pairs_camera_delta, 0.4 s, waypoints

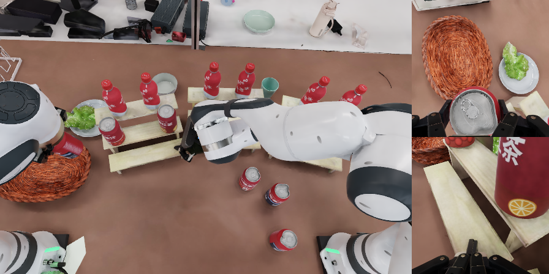R -108 43 938, -74 16 66, 20 -88 44, 0. L -418 9 668, -39 17 91, 26 -92 29, 66. Camera 938, 5 -44 -90

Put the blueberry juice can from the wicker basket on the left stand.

R: position x=-1 y=+3 z=+5 rotation rx=+0.0 ry=+0.1 rz=-0.1 | L: position x=+119 y=-29 z=-6 rotation rx=-2.0 ry=+8.1 rz=+28.8 grip=-40
